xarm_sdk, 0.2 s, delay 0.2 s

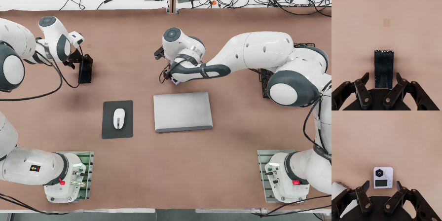R 504 -16 47, 7 -8 -99, 64 -76 11, 88. L 550 514 44, 0 0 -100, 6 -100 0, 88. Camera -48 35 1022, 32 1 -95, -1 -100 -1
right.set_servo_cartesian([504.2, -16.4, 47.5, 173.8, -0.1, 40.2])
right.set_gripper_position(850)
left.set_servo_cartesian([549.9, 514.5, 44.3, 179.9, 0.0, 3.4])
left.set_gripper_position(850)

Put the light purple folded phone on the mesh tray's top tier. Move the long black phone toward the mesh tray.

right.set_servo_cartesian([505.9, -17.4, 35.1, 173.8, -0.1, 40.1])
right.set_gripper_position(849)
left.set_servo_cartesian([548.3, 513.0, 30.7, 179.9, 0.0, 3.4])
